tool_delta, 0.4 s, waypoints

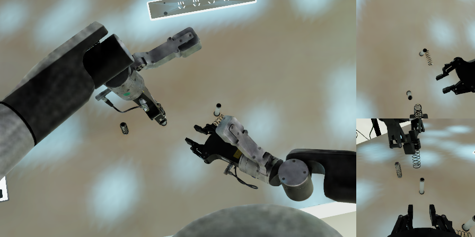R 42 998 305, -76 42 50, 55 0 83, 30. L -49 925 347, 30 95 4, 49 -12 -86, 16. Camera 1079, 0 94 33, 100 0 0

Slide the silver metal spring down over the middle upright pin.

R499502500500500500501 L516493510513483503484
